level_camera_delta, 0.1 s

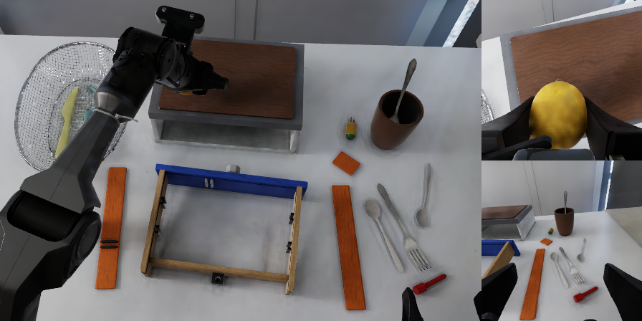R 304 694 167, -1 25 97, 100 9 -1, 100. L -72 706 560, 17 85 50, 95 0 -32, 52. Camera 861, 2 87 48, 100 -3 0

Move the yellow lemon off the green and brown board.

L466476493506490497490
